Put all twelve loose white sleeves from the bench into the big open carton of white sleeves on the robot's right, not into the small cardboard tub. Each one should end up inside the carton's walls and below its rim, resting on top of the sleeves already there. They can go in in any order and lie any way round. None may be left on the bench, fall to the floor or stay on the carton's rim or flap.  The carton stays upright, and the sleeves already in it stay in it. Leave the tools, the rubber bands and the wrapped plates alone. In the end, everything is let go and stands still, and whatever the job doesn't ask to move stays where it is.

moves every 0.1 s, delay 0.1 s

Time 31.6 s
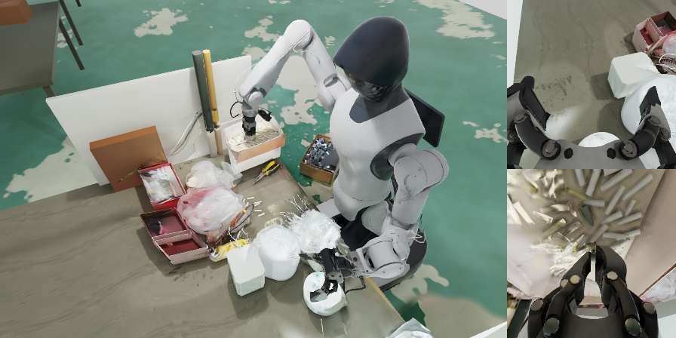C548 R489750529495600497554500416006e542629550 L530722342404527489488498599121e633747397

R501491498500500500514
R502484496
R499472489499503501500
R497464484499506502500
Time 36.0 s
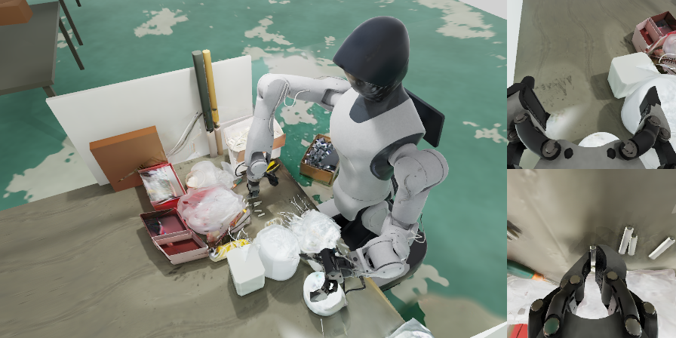C548 R492792470492600498527500404005e516659507 L530722342404527489488498599121e633747397

R499461508
R495449516
R493441521500499501496
R491435525
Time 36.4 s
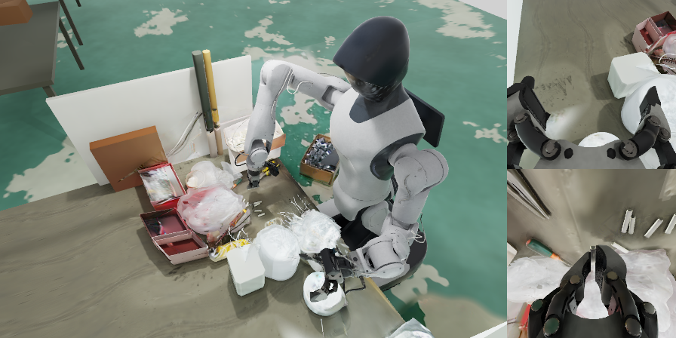C548 R492777475493600498528500404005e520648512 L530722342404527489488498599121e633747397

R491433526499499501496
R490433529
R489434531
R487442540499499501496
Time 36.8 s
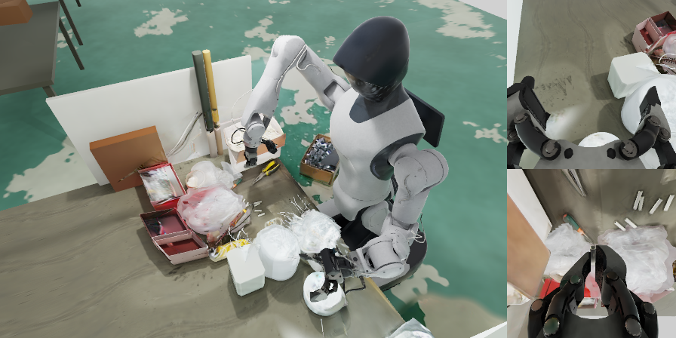C548 R489749488494600499530501404005e533630526 L530722342404527489488498599121e633747397

R484449548
R481471558
R478488562
R482510561
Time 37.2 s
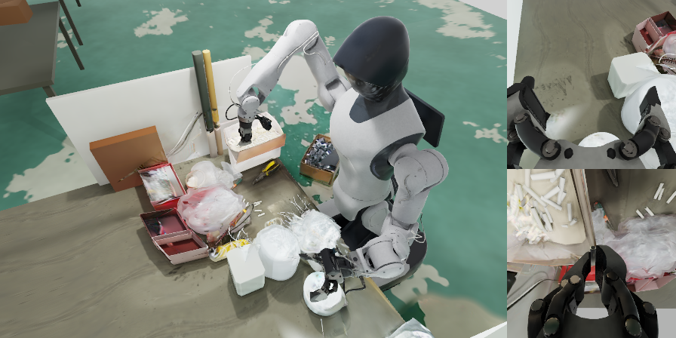C548 R483737507493600498532501405005e541624537 L530722342404527489488498599121e633747397

R483523555
R488530542
R491531531
R495525517
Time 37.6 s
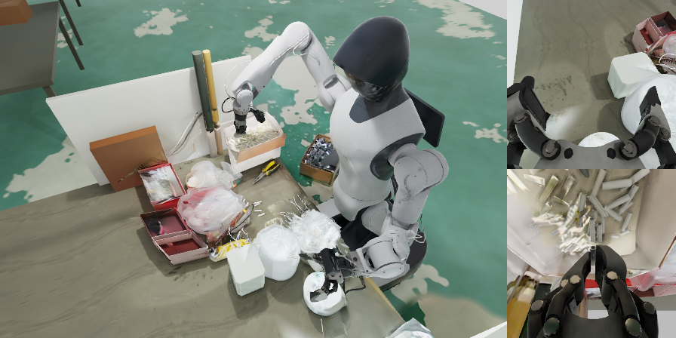C548 R477746528492600498531500405005e538630545 L530722342404527489488498599121e633747397

R497520510
R498510503
R499503501
hold
